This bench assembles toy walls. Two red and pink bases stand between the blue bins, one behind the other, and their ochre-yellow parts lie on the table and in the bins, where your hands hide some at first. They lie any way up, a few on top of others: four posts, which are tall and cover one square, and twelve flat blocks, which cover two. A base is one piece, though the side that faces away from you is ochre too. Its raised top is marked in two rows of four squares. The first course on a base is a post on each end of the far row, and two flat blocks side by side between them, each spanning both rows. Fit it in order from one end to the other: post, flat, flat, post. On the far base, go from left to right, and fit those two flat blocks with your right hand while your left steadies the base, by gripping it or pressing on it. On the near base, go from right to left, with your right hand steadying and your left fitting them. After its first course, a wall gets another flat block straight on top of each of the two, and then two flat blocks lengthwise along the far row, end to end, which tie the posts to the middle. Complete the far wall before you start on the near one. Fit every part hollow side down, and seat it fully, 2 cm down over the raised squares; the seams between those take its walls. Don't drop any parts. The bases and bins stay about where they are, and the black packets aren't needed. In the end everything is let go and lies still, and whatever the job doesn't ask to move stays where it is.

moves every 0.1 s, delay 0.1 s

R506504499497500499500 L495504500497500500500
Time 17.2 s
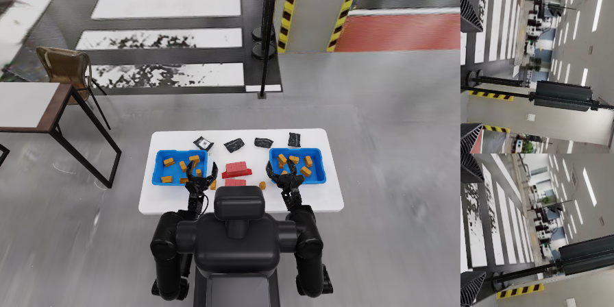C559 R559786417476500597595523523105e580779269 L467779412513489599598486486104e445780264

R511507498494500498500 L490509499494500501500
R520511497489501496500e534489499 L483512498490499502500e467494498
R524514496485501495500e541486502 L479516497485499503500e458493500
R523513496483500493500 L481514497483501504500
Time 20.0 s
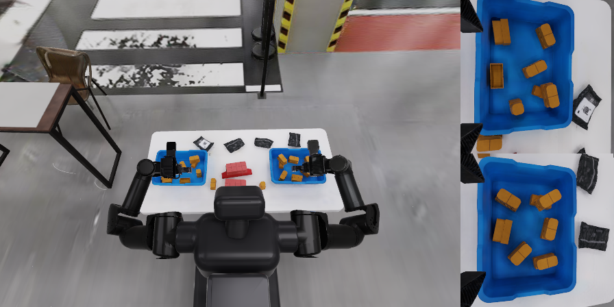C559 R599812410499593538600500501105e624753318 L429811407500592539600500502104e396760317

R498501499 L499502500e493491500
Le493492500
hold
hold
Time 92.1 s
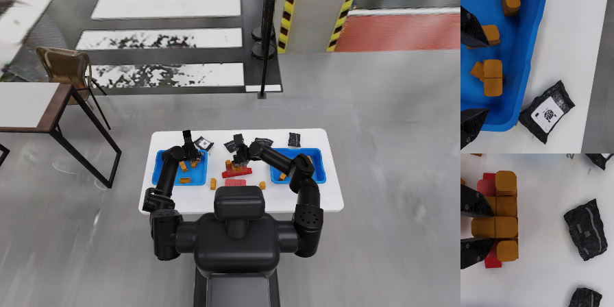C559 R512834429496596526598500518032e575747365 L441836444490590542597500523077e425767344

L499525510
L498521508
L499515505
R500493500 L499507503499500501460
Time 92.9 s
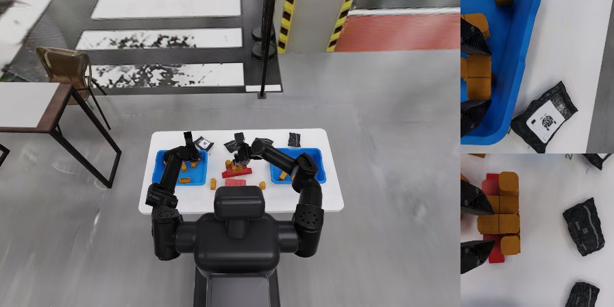C559 R515830429496596526599500516034e579746365 L441844448490590542597500523056e428765347

R531499497497506501512 L500501499500500500460
R533503496496509501512
R538505497496511500510
R525503498498508500500
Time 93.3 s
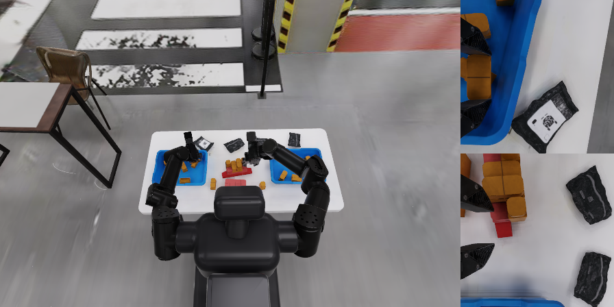C559 R529830428498598522600501506043e588746362 L441845448490590542597500523056e428765347

R525503498497508501500 L500496500
R530504497495511502500 L500491500
R540505499495513501500 L500488501
R538506498495514501500 L500480501500501500490
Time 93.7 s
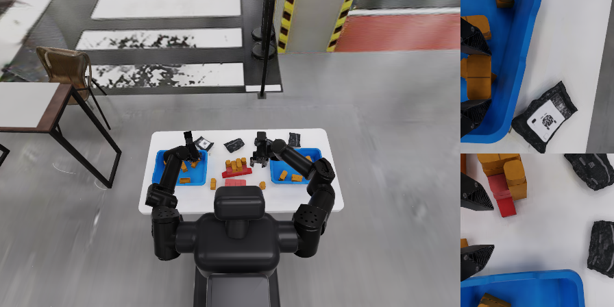C559 R542832427499599516599502490046e595746359 L441842448490590541597500523056e427764347

R538506497495514501500 L500472500500503500490e489493502
R536505497495513500500 L500469503501504500490e489492503
R537505498495512500500 L501469503501508501490
R537505498496512501500 L507470501500511499490
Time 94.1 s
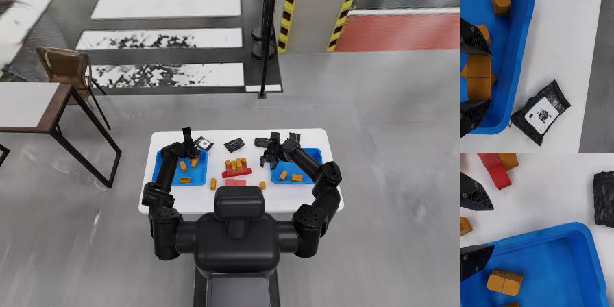C559 R554833426501600510597502474046e599746356 L441833447492591541598501518056e424762347

R540506498496513501500 L505468502501512500490
R525504498497509501500 L503478503501507500490
R525504499497507500500 L508484501501508500490
R530505498497508501500 L513484498500511500490
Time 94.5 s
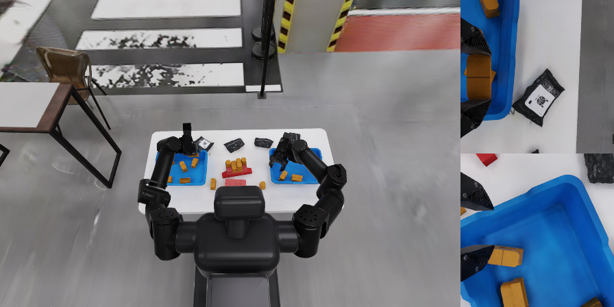C559 R567835425501600504592501461046e603745354 L443824447498591542600500505056e421759349

R539507498497509500500 L515480498501513500490
R525504499498506500500 L510486500501508500490
R515507499499503500500 L514489498500510501490e490486505
R512511499499502501500 L523488495500516500490e488481507
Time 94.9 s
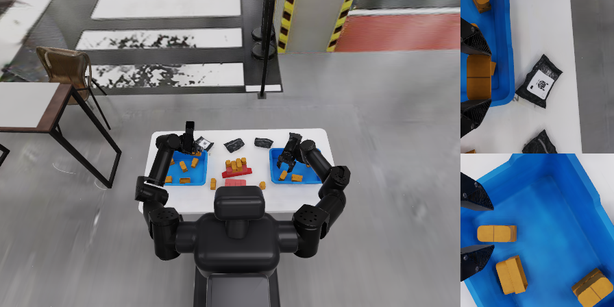C559 R578838424501600501588500452046e604745353 L448819446504591542600500490056e418756350

R510508499 L526488495501519501490
R504503499 L527493494501520501490
L528496493501520501490
L526496493501519501490
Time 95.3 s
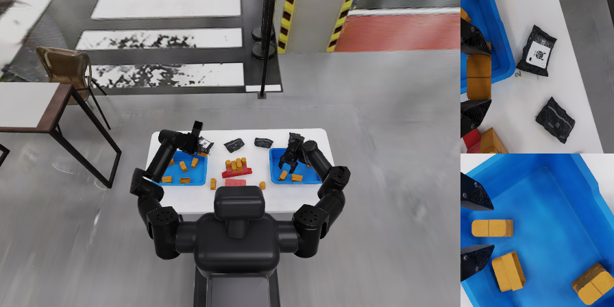C559 R581840424500600500587500451046e604745354 L459816443516590540594499465056e415749353

L527496493500519501490e495479509
L526496494500519501490e496477510
L524496495501519502490
L525497493501519501490
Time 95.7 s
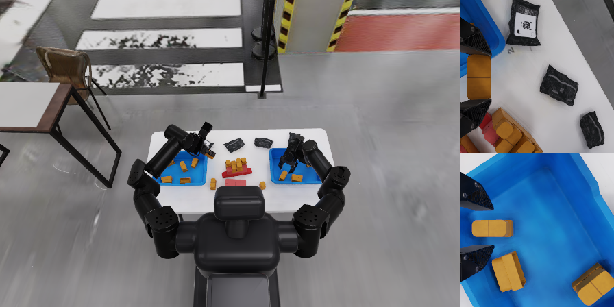C559 R580840424500600500587500451046e604745354 L470815440526591534581499441056e414742356

L527497493500519500490
L526498493500519501490
L528497493501519501490
L529497492501520501490
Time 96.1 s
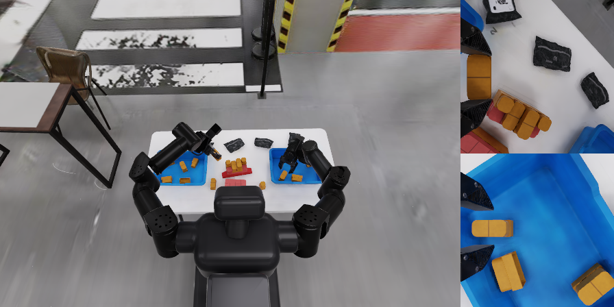C559 R580840424500600500587500451046e604745354 L482814437535590525559500419056e416737360

L530498491500520501490
L532498491500519500490
L531501492500517500490
L528503493501515501490
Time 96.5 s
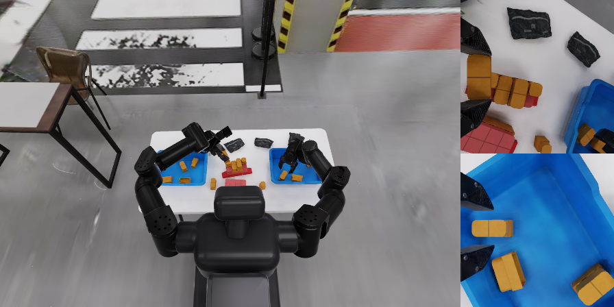C559 R580840424500600500587500451046e604745354 L494813434540590516538499407056e420733363

L523503494501512501490
L515507497500508501490
L509511499500505500490
L507511499500504500490
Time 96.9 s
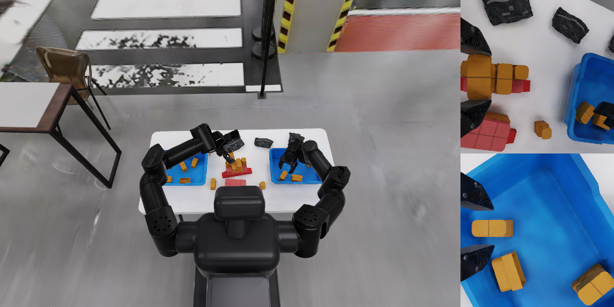C559 R580840424500600500587500451046e604745354 L503816432542590510522501402056e426733366

L505510498500503501490
L505509498500503501490
L502506499
L500506499
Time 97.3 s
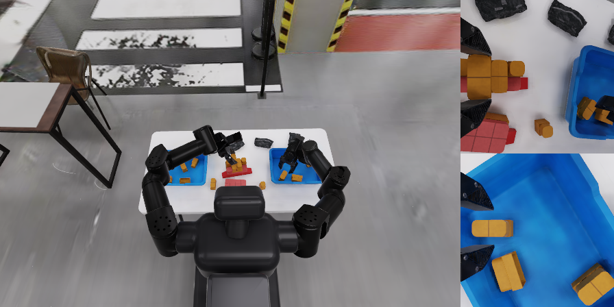C559 R580840424500600500587500451046e604745354 L505819431542590509518501402056e428734366

L500507500
L500509500
L499508500
L499505500
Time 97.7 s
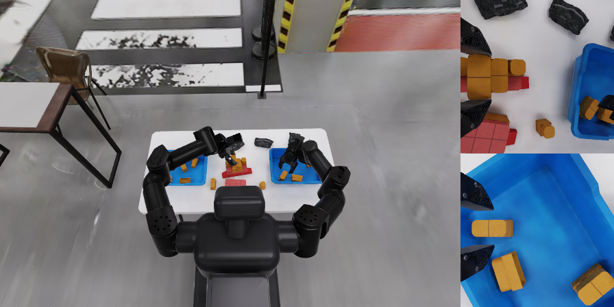C559 R580840424500600500587500451046e604745354 L505821431542591508518501402056e428735366

L500502501
hold
hold
hold
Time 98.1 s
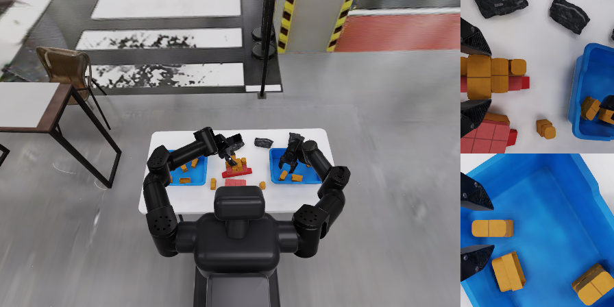C559 R580840424500600500587500451046e604745354 L505822431541591508518501402056e430735366

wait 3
L499501500499500503490
L500503500498500506490
L501502501498500508490
L500501502499500509490
L499502502500500505490
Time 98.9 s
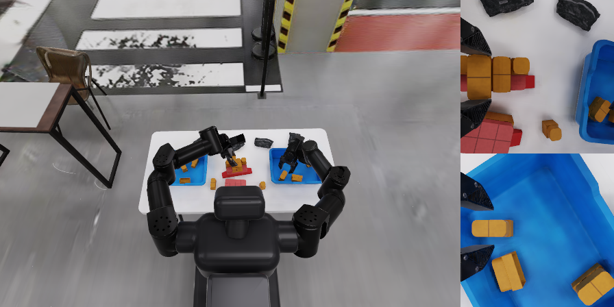C559 R580840424500600500587500451046e604745354 L505824431532595506518500402056e434734368

L499502501
L497505501
L499507500
L499508499
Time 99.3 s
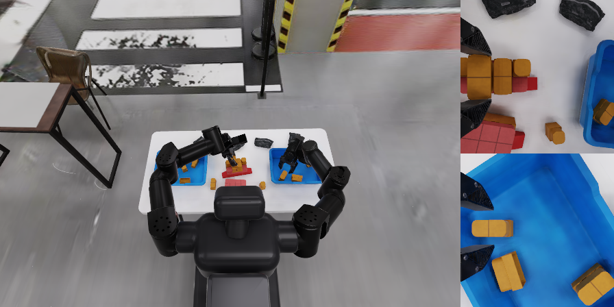C559 R580840424500600500587500451046e604745354 L505825431531595506518500402056e437734369

L500508499
L500508500
L500507500
L499506500
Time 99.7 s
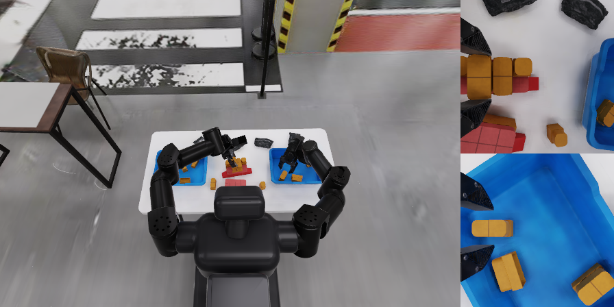C559 R580840424500600500587500451046e604745354 L505827431531595506518500402056e437735368

L499506499
L500505499
L500505499
L500504500
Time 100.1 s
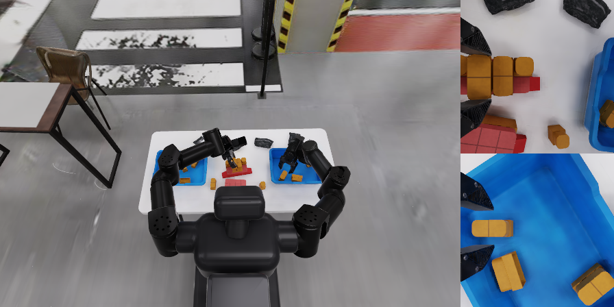C559 R580840424500600500587500451046e604745354 L505829431531595506518500402056e438736368

L500505500
L500505500
L499506499500500499490
L498505500500500496490
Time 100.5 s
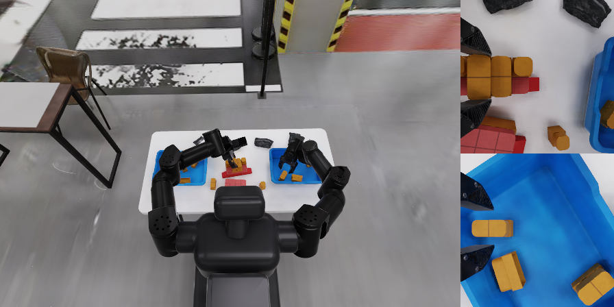C559 R580840424500600500587500451046e604745354 L506831431531595506518501402056e438737368

L497504500501500493490
L498503500501500492490
L499504498501500492490
L500505498500500496490
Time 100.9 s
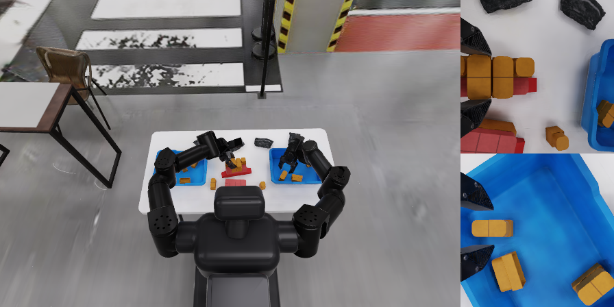C559 R580840424500600500587500451046e604745354 L504833432540592508517501402056e434739366

L500505498
L501505499
L499507499
L499505499
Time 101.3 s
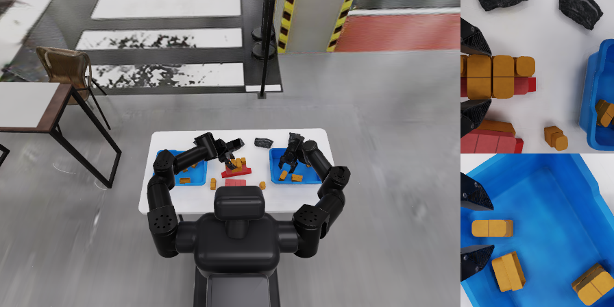C559 R580840424500600500587500451046e604745354 L505834432542590508517500402056e432741365

L499505498
L500500500
hold
hold
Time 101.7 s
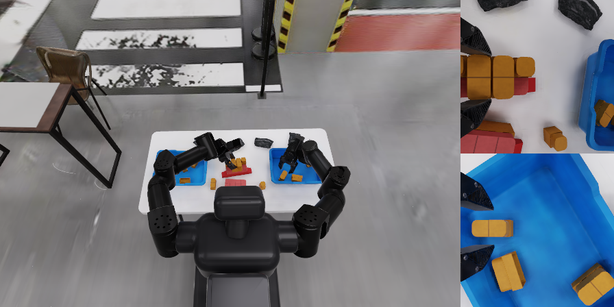C559 R580840424500600500587500451046e604745354 L505834432542590508517500402056e433741365

hold
hold
R500508500 L499501500500500500514
R500516500 L499501500500500500514
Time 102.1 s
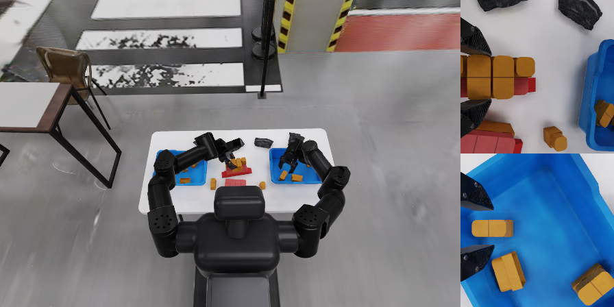C559 R580841425500600501587500451046e603745354 L505834432542590508517500402056e433741365

R501524498 L500500500500500500512
R501529498 L501500499500500499506
R501524497
R501517497
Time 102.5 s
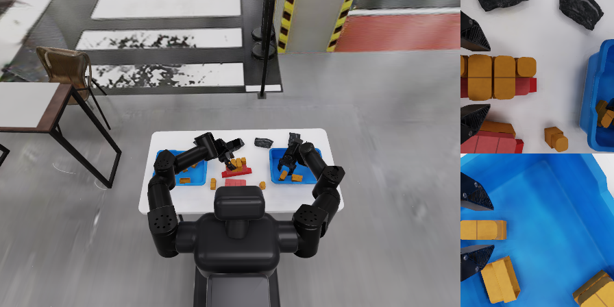C559 R580850425500600501587501451046e598747356 L504835432542591508518500402068e433741365

R502508498500501500460 L501491500
R501503498500500500460 L501483500
R501501499500500500463 L485483502501495500500
R502500500500500500476 L471487502501491500500
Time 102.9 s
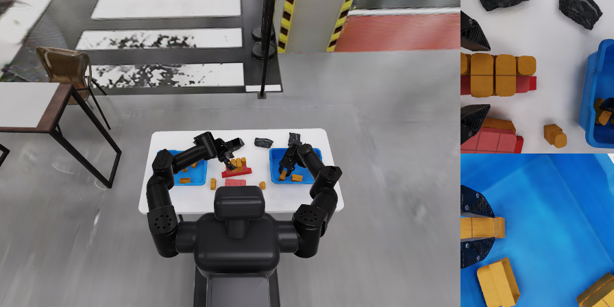C559 R580852424500600500587501451025e596748357 L503832431542590508519500402068e430740365

R501500500500500500476 L475493501500492500500
R501500500500500499476 L479497500499489500478
L474501499499484500478
R500494500 L467503500499480500482
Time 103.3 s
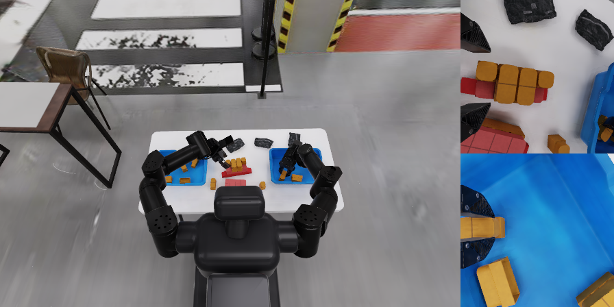C559 R580852424500600501587500451025e597748356 L490830432539591515538500407054e421740361

R501487500 L472502499499480500493
R499475501500502501490 L477502499499482500500
R497466501500503501490 L479502499499483500500
R497472502 L486502499499488500500e494513490
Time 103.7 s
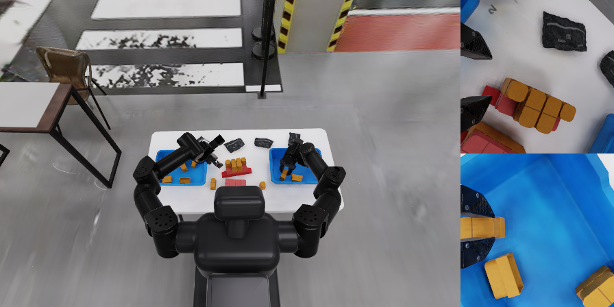C559 R581845424501600500586499450025e601747355 L481831432533591523559499419047e416743357

R488475504501505501490 L488501500500489499500e496513490
R481473505500509500490 L487501500500487499500
R476470506501509501490 L483502499499487500500
R471477506501511501490 L484501500499487500500
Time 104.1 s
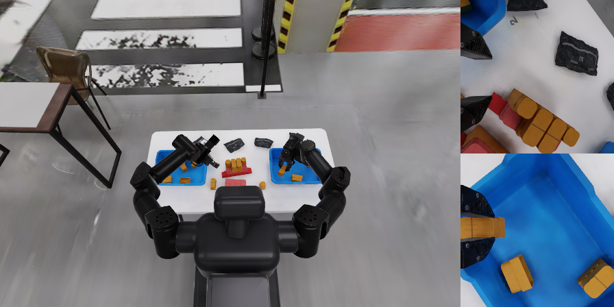C559 R576834425501600500581499442025e605746353 L475831432529592528572499431047e414747353

R468484506500513500490 L484501500499486500500
R465488505500511501490 L484502500499486500500
R463490506500512501490 L482503500499485500500
R463491507500514501490 L481503500499484500500
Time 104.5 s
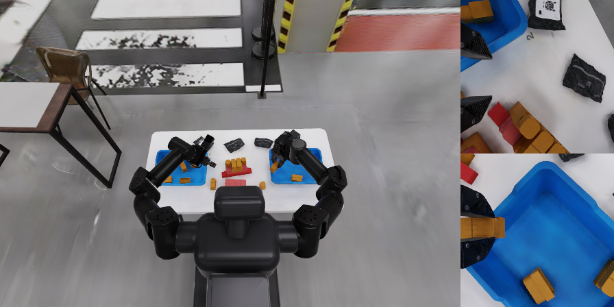C559 R565828428501600500569499428025e602747353 L468832431522592532584498446047e413751350

R467493506500510501490 L485503500500487500500
R469493506500511501490e485496511 L485503500500487500500
R467492507500514500490e482494514 L483503500499485500500
R470492506501510500490 L485502500499487500500
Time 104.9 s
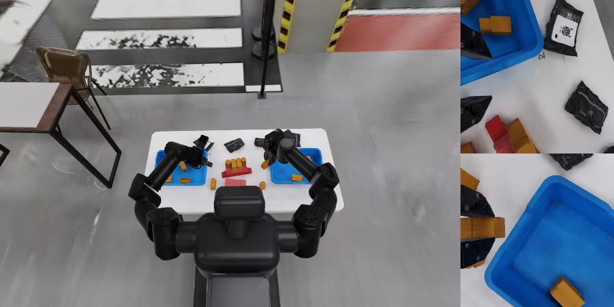C559 R551825431500600500552500414025e594749358 L461833431514593535594499467047e412756346

R469493505500510500490 L485503500499487500500
R468493506499513500490 L483503500499486500500
R466493506500511501490e474492514 L483503500499487500500
R469493506500511500490e475489515 L484503500500487500500
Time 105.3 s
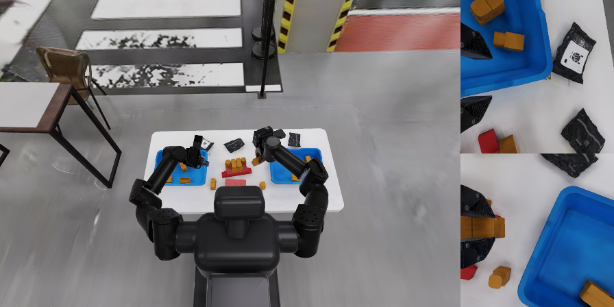C559 R537822433499600500538500407025e584748362 L454834431507593536599499485047e413759343

R470492509500511498490 L484503499500487500500
R462492508500511500490 L483503498499487500500
R464495507500510500490 L479502500499484500500
R467497507500508500490 L475504500499480500500
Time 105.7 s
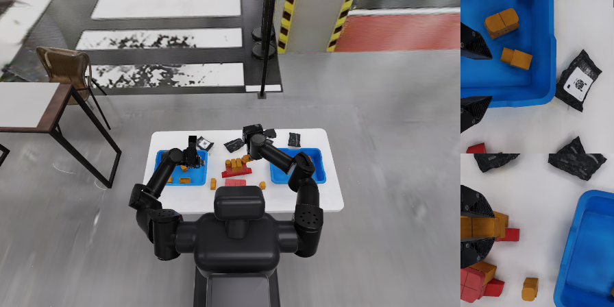C559 R526820436500600500524500403025e573745366 L449834431500593536600499502047e412762340

R478502505500504500490e475488507 L471506498499479500500
R491508502e488490505 L470506498499480500500
R502505502 L481504499499488500500
L484504499499491500500
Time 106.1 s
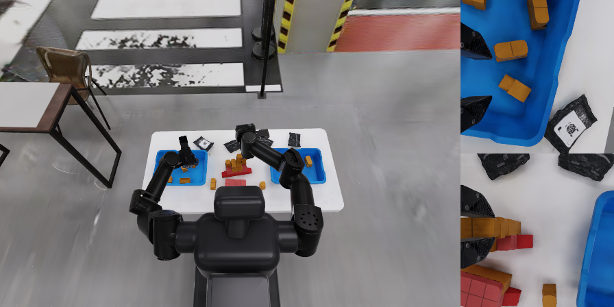C559 R518822438500600500519500402025e564742368 L437836431490594534596500529047e413765337

L483503499499491500500
L481504499499491500500
L484504499499492500500
L487503499500494500500
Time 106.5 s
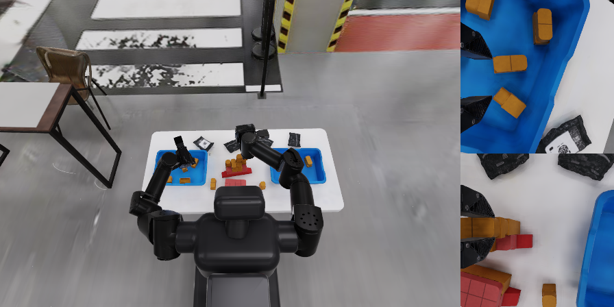C559 R518822438500600500519500402025e563742368 L431837431486594532592500540047e413765336

L491504500500496500500
L492505500
L492505501500497500500
L492504502
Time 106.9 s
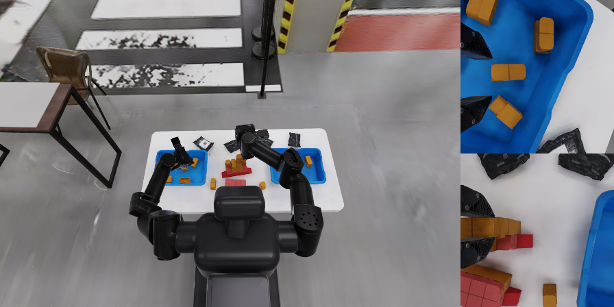C559 R518822438500600500519500402025e563742368 L429839431485594531590500543047e412766335

L493504502500498500500
L495503501
L498501501
hold
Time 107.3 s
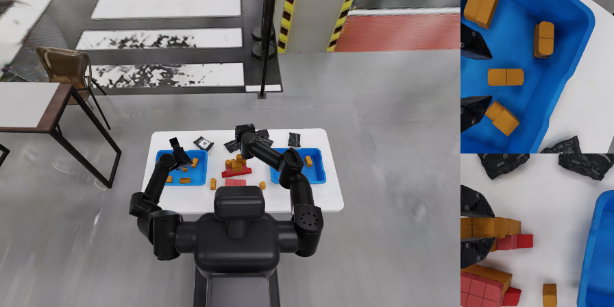C559 R518822438500600500519500402025e563742368 L427840431485594531589500545047e412766336

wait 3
R499503500500502500490
R497505500
R496505499500502500490
R498506498
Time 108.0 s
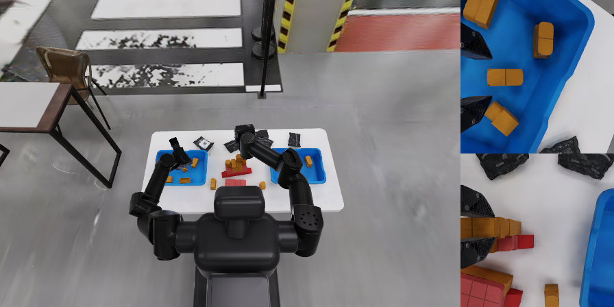C559 R517823438500600500517500401025e562742368 L427840431485594531589500545047e412765336

R500507499
R500506499
R500505499
R499505500
